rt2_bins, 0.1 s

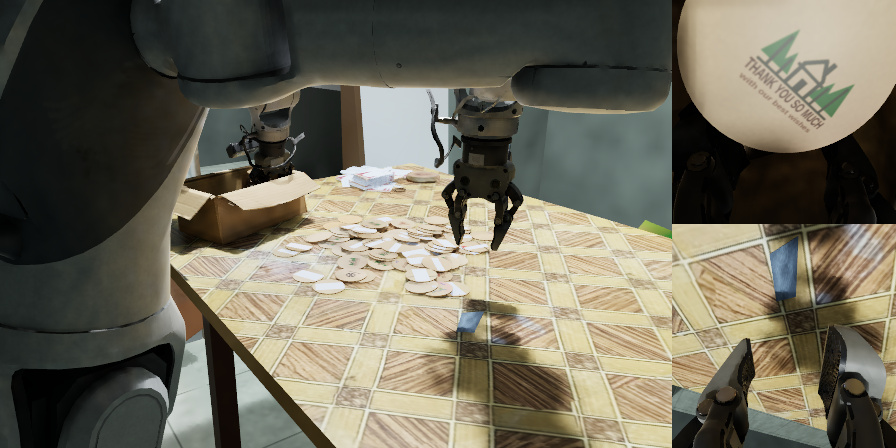R 327 -345 125, 0 0 -100, 23 -97 0, 45. L 522 225 38, 12 15 -98, 97 -22 8, 49. Camera -358 -626 405, 75 57 -33, 61 -80 -1

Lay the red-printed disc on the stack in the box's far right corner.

0 128 128 128 128 128 128 159 128 128 128 129 128 128 183
